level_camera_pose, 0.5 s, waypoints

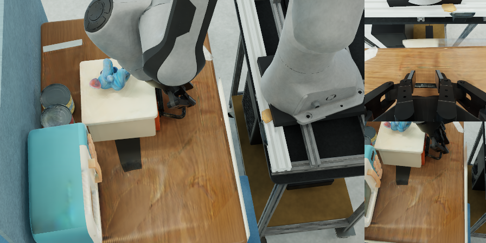R 10 989 580, 45 89 6, 13 0 -99, 33. Camera 1039, 0 89 46, 100 0 0
R502747395545589506513500401033

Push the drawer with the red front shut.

R500748394544589506513500401033
